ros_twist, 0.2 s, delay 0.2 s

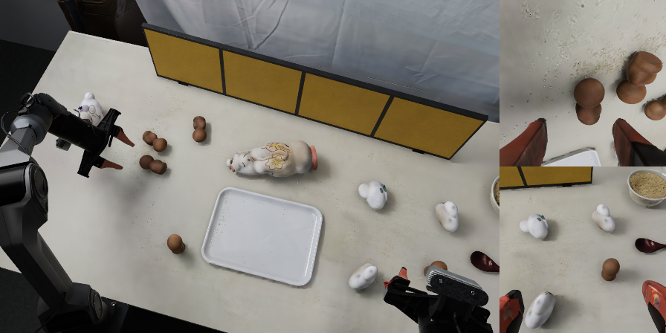R 203 -320 228, 74 -10 -66, -12 -99 2, 99. L 360 367 82, 15 -48 -86, 95 -17 26, 50. Camera -8 -48 985, 42 11 -90, 26 -97 0

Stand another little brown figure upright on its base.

right_twist: {linear: {x: 0.000, y: 0.000, z: 0.000}, angular: {x: 0.00, y: 0.00, z: 0.00}}
right_gripper: {position: 0.100}
left_twist: {linear: {x: 0.048, y: -0.063, z: -0.086}, angular: {x: 0.00, y: 0.31, z: -0.04}}
left_gripper: {position: 0.049}
